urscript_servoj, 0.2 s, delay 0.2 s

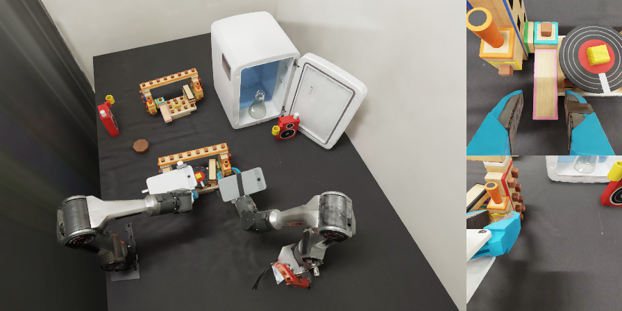R joints 58 86 -30 86 -50 92, 297 -50 70, 84 21 -50, 26 -97 2, 40. L joints 5 88 -51 35 59 34, 218 111 42, 48 13 -87, 25 -97 0, 54. Camera -191 -45 1030, 51 -3 -86, -3 -100 1
servoj([1.0123, 1.5009, -0.5231, 1.5071, -0.8680, 1.6024]) # right
rq_move(179) # right
servoj([0.0882, 1.5366, -0.8872, 0.6136, 1.0319, 0.5848]) # left
rq_move(151) # left

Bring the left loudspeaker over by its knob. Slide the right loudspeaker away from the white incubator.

servoj([1.1374, 1.4828, -0.4698, 1.5294, -0.9915, 1.6808]) # right
rq_move(177) # right
servoj([0.0467, 1.4808, -0.9627, 0.5740, 1.1365, 0.5968]) # left
rq_move(138) # left
